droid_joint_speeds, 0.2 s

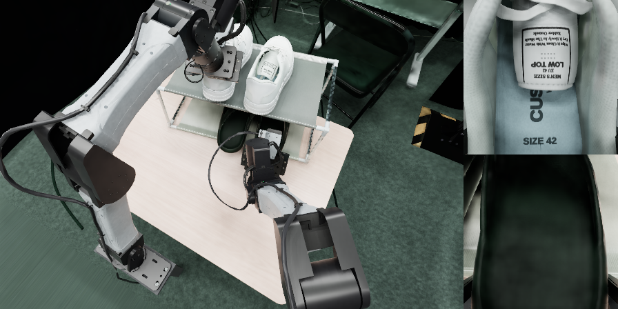R joints 40 122 67 17 21 14, 444 64 38, 79 20 -59, 26 -97 2, 85. L joints -3 108 118 -69 -9 -17, 458 233 277, 52 14 -84, 29 -96 2, 78. Camera 66 -26 713, 41 23 -88, 49 -87 0

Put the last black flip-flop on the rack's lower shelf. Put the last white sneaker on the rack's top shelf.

[0.00, 0.00, 0.03, -0.05, 0.00, -0.01, 0.55, -0.01, 0.02, 0.03, -0.03, -0.02, -0.01, 0.62]
